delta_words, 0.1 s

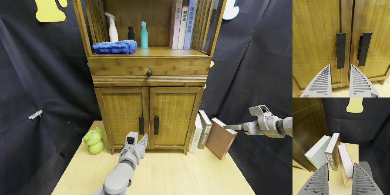R 509 504 527, -15 68 72, 98 2 18, 75. L -38 518 474, 15 35 92, 99 0 -17, 59. Base. Camera 822, 0 50 87, 100 1 0

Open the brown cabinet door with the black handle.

R right 6 down 23 away 11 tipnear 2 ccw 8 open 1 L right 8 away 25 tipaway 0 open 1
